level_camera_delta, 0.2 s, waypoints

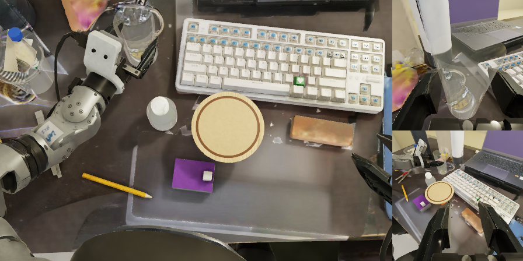R 212 505 93, -56 42 71, 78 1 62, 35. L -97 646 315, 46 17 87, 89 0 -46, 60. Camera 729, 0 97 23, 100 0 0

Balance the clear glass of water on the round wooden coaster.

R501500500501501500501 L505430496501500498460
